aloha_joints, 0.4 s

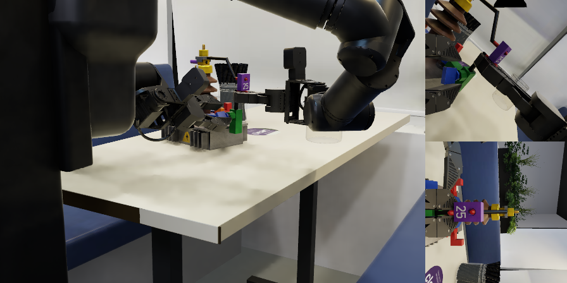R joints -46 -62 83 -95 -62 -32 34, 450 -60 143, 27 96 -4, 96 -27 0, 8. L joints -31 25 -78 -130 36 66 81, 400 -37 101, 98 -8 -17, -18 -67 -72, 42. Camera -680 -699 297, 83 53 -21, 54 -84 0
[-0.540, 0.444, -1.353, -2.265, 0.628, 1.158, 1.412, 0.39, -0.796, -1.077, 1.451, -1.665, -1.084, -0.561, 0.593, 0.08]

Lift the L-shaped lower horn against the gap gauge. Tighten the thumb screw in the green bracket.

[-0.376, 0.598, -1.257, -2.292, 0.570, 0.605, 1.189, 0.41, -0.796, -1.077, 1.451, -1.665, -1.083, -0.561, 0.593, 0.00]
